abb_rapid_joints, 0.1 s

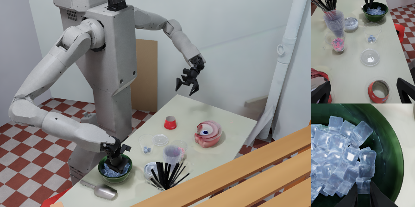R joints 15 -59 12 106 24 -11 71, 369 -392 62, -1 19 -98, 100 9 1, 15. L joints 8 69 -33 -115 35 8 53, 412 171 255, 0 -86 -51, -100 0 0, 90. Camera 1080 -1144 1175, -45 69 -56, 84 55 0
T_ROB_R: MoveAbsJ [14.8,-59.0,11.6,105.9,24.0,-10.8,71.3], vmax, fine, tool0;
T_ROB_R: g_MoveTo 15.5;
T_ROB_L: MoveAbsJ [8.4,68.6,-32.7,-115.0,35.4,7.5,53.1], vmax, fine, tool0;
T_ROB_L: g_MoveTo 89.6;

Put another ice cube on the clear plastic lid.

T_ROB_R: MoveAbsJ [16.4,-62.3,7.3,111.2,20.9,-14.0,74.7], vmax, fine, tool0;
T_ROB_R: g_MoveTo 12.0;
T_ROB_L: g_MoveTo 90.0;
